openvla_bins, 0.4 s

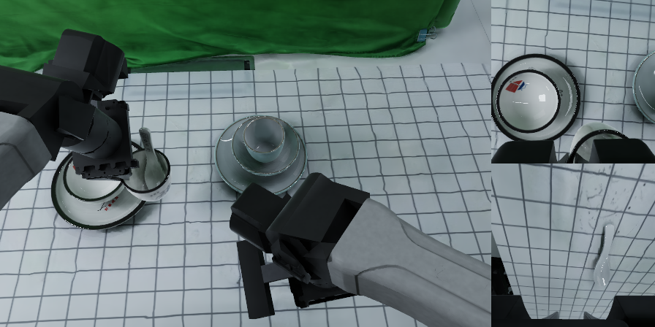R 166 141 536, 31 36 88, -17 -89 43, 30. L -186 19 586, -3 11 99, 99 -12 4, 6. Camera 676, 0 -45 -89

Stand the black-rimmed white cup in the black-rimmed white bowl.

128 128 128 128 128 128 106 89 111 127 128 128 128 0
